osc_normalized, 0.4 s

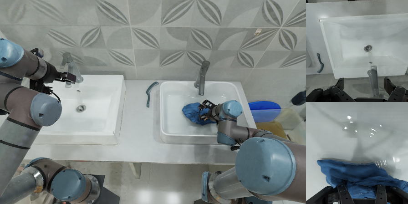R 426 -262 64, 38 11 -92, -29 96 0, 54. L 375 439 409, 47 2 -88, 0 100 3, 87. Camera -95 28 970, 56 3 -83, 5 -100 0

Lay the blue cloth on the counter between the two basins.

[0.001, -0.003, 0.004, -0.001, -0.017, 0.000, 0.68, 0.000, 0.000, 0.000, 0.000, 0.000, 0.000, -1.00]
